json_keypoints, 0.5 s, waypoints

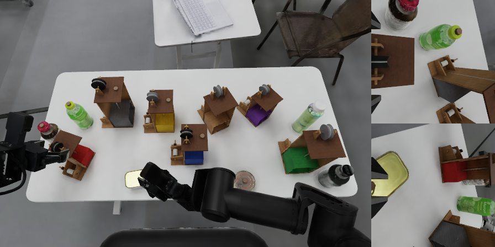R 333 142 71, 42 69 -58, 86 -52 0, 24. L 399 408 177, 53 -18 -83, -33 -94 0, 85. Camera 147 -11 875, 43 2 -90, 0 -100 -2
{"right": {"points": [282.4, 58.7, 140.6, 314.0, 153.4, 70.5, 351.9, 130.6, 70.6]}, "left": {"points": [335.1, 430.2, 276.7, 381.2, 358.6, 177.2, 416.0, 457.5, 177.4]}}

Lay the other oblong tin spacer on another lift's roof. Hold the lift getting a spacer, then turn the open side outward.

{"right": {"points": [282.2, 58.7, 137.7, 323.9, 147.1, 67.4, 341.1, 136.8, 67.4]}, "left": {"points": [337.3, 429.5, 272.2, 392.0, 382.8, 172.7, 409.3, 432.0, 172.8]}}
